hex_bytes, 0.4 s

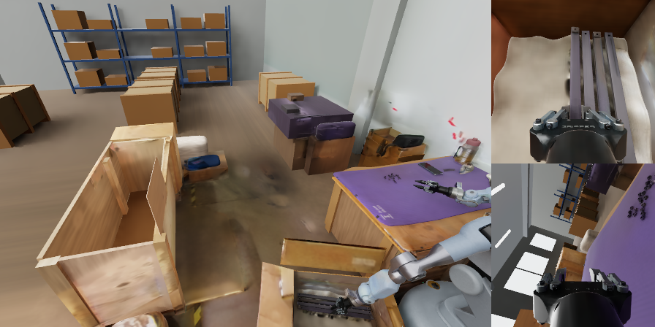R 1194 956 1278, -81 6 59, 23 95 23, 44. L 547 1565 733, -51 86 7, 13 0 99, 22. Camera 1718, 0 53 85, 100 0 0

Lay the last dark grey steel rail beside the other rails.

8008008008008008008FC8087FB7FF800800800FFF
